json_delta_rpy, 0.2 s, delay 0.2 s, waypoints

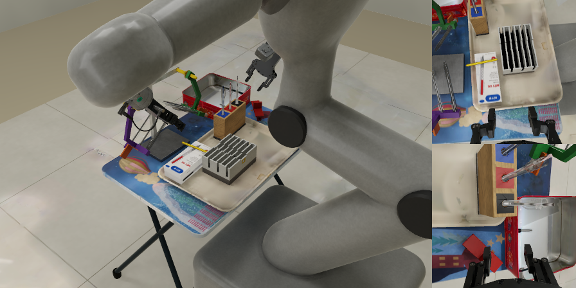R 314 -230 145, 35 38 -86, 90 13 42, 44. L 244 206 242, 0 -61 -79, -100 -1 0, 43. Camera -432 811 860, 53 -60 -61, -75 -66 0

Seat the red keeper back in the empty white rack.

{"right": {"position": {"x": 12.7, "y": -30.8, "z": -41.4}, "rotation": {"roll": -14.5, "pitch": 13.3, "yaw": 22.3}}, "left": {"position": {"x": 0.0, "y": 0.2, "z": -0.1}, "rotation": {"roll": -0.1, "pitch": -0.1, "yaw": -0.1}, "grip": 0.63}}
